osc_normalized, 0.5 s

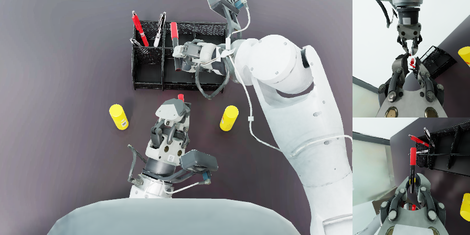R 536 0 213, 36 71 -61, 4 -67 -75, 13. L 424 -8 211, 94 -28 21, -2 -65 -76, 14. Camera 172 -8 1010, 28 1 -96, 4 -100 0

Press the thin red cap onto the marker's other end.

[0.000, 0.000, 0.000, 0.000, 0.000, 0.000, 1.00, 0.098, 0.025, 0.014, -0.008, -0.040, 0.026, 1.00]
